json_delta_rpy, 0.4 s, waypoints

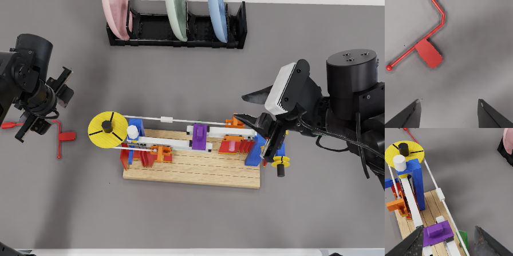R 274 -104 334, 39 72 -57, 90 -44 4, 36. L 349 280 146, 21 3 -98, 85 -50 17, 39. Camera -5 9 853, 42 -4 -91, 0 -100 4

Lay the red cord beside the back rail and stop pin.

{"right": {"position": {"x": 0.0, "y": 0.1, "z": 0.1}, "rotation": {"roll": 0.0, "pitch": 0.0, "yaw": 0.1}}, "left": {"position": {"x": 4.9, "y": 14.3, "z": -60.5}, "rotation": {"roll": -1.8, "pitch": 8.1, "yaw": 27.5}, "grip": 0.46}}
